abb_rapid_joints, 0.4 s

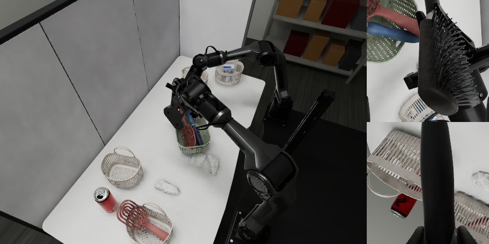R joints 26 116 -95 49 52 64, 424 13 206, 19 75 -64, -86 -19 -48, 18. L joints -23 90 -95 -23 64 -84, 344 65 335, 35 -54 -77, 78 -28 55, 76. Camera 137 558 897, 25 -56 -79, -91 -41 0
T_ROB_R: MoveAbsJ [26.1,115.7,-94.6,48.6,51.6,64.0], vmax, fine, tool0;
T_ROB_R: g_MoveTo 17.8;
T_ROB_L: MoveAbsJ [-23.1,90.4,-94.5,-23.0,63.5,-84.3], vmax, fine, tool0;
T_ROB_L: g_MoveTo 75.9;

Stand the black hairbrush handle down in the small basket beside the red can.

T_ROB_R: MoveAbsJ [26.9,114.6,-91.4,51.6,46.7,63.2], vmax, fine, tool0;
T_ROB_R: g_MoveTo 0.0;
T_ROB_L: MoveAbsJ [-23.1,90.4,-94.4,-22.8,63.8,-84.5], vmax, fine, tool0;
T_ROB_L: g_MoveTo 76.9;
